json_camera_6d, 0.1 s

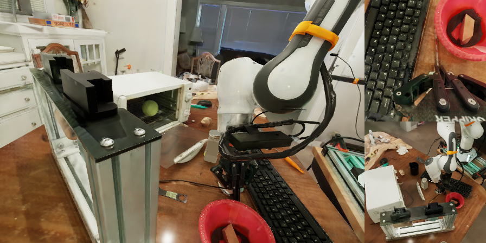R 136 195 458, 2 100 5, -96 3 -29, 3. Camera 384, 11 -89 -45
{"arm": {"position": [0.136, 0.195, 0.458], "rotation": [0.292, 0.047, -0.955, -0.956, 0.031, -0.291], "gripper": 0.003}}

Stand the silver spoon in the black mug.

{"arm": {"position": [0.141, 0.193, 0.457], "rotation": [0.305, 0.012, -0.952, -0.952, 0.040, -0.304], "gripper": 0.000}}
